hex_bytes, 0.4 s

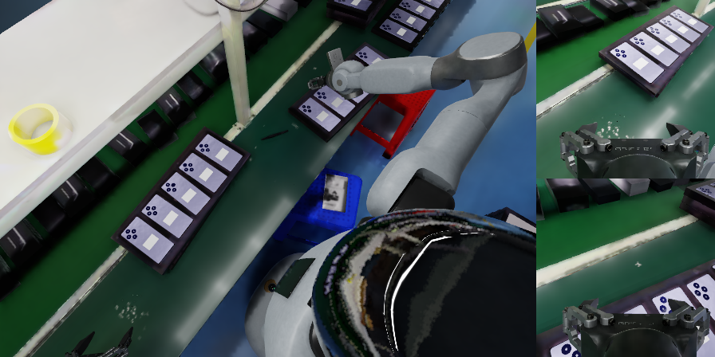R 211 891 796, -9 75 66, 94 -16 30, 102. L -394 825 -71, 3 74 67, 98 -14 11, 102. Camera 971, 0 92 39, 100 0 0

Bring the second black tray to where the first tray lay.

865A259555AA65EA16000800800800800800800000
